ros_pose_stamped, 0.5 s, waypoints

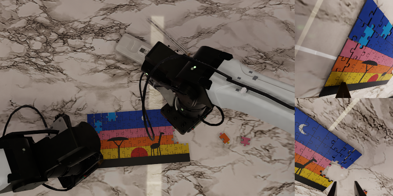R 229 -96 50, -1 0 -100, 69 -72 0, 24. L 144 87 17, 20 -44 -88, 52 -71 47, 0. Camera -2 -4 859, 32 -1 -95, 2 -100 2
right_pose: {position: {x: 0.2285, y: -0.0958, z: 0.0497}, orientation: {x: 0.928, y: 0.372, z: -0.003, w: 0.000}}
right_gripper: {position: 0.0238}
left_pose: {position: {x: 0.1437, y: 0.0875, z: 0.0166}, orientation: {x: 0.924, y: 0.291, z: 0.030, w: 0.245}}
left_gripper: {position: 0.0000}

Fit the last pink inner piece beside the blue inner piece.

right_pose: {position: {x: 0.2942, y: -0.1398, z: 0.0597}, orientation: {x: 0.992, y: 0.127, z: 0.003, w: 0.003}}
right_gripper: {position: 0.0361}
left_pose: {position: {x: 0.1414, y: 0.0937, z: 0.0106}, orientation: {x: 0.929, y: 0.292, z: 0.025, w: 0.227}}
